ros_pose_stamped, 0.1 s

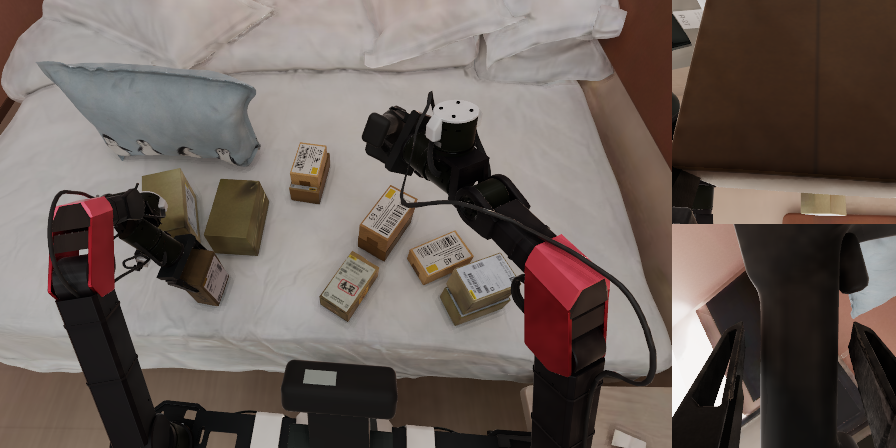R 507 -48 430, 81 51 -27, -50 37 -79, 44. L 338 343 121, -4 -45 -89, 99 -10 1, 79. Camera 3 -6 919, 52 6 -85, 8 -100 -2
right_pose: {position: {x: 0.5069, y: -0.0479, z: 0.4305}, orientation: {x: -0.550, y: 0.579, z: -0.117, w: 0.591}}
right_gripper: {position: 0.0441}
left_pose: {position: {x: 0.3376, y: 0.3434, z: 0.1211}, orientation: {x: 0.722, y: 0.652, z: -0.170, w: 0.157}}
left_gripper: {position: 0.0791}

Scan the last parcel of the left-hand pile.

right_pose: {position: {x: 0.5067, y: -0.0477, z: 0.4307}, orientation: {x: -0.550, y: 0.579, z: -0.117, w: 0.591}}
right_gripper: {position: 0.0000}
left_pose: {position: {x: 0.3347, y: 0.3409, z: 0.1154}, orientation: {x: 0.723, y: 0.650, z: -0.177, w: 0.154}}
left_gripper: {position: 0.1008}
